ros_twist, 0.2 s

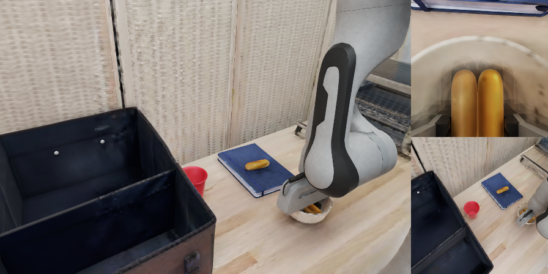R 265 -15 22, 0 0 -100, -4 -100 0, 45. Camera -78 520 556, 72 -48 -50, -55 -84 2

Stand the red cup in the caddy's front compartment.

twist: {linear: {x: 0.000, y: 0.002, z: 0.002}, angular: {x: 0.00, y: 0.00, z: 0.00}}
gripper: {position: 0.039}
